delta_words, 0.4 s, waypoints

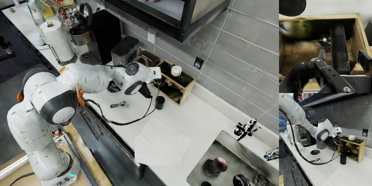R 118 806 673, 45 78 43, -68 -1 73, 62. Camera 956, 0 81 58, 100 0 0

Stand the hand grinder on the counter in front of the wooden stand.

R right 21 down 31 away 30 tipaway 9 ccw 5 tipright 9 close 1
